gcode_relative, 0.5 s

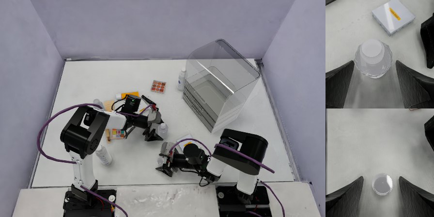R 147 26 18, 23 91 -33, 97 -25 0, 60. L 285 10 34, -14 -93 -34, -99 14 1, 74. Camera -154 24 951, 52 -2 -85, -2 -100 1

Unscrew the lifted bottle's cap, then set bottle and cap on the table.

T1 G91 G1 X-5.3 Y-18.2 Z61.6 A0.3 B-0.1 C0.0 S60.4
T2 G91 G1 X6.3 Y33.4 Z55.2 A-0.1 B-0.2 C6.4 S73.6
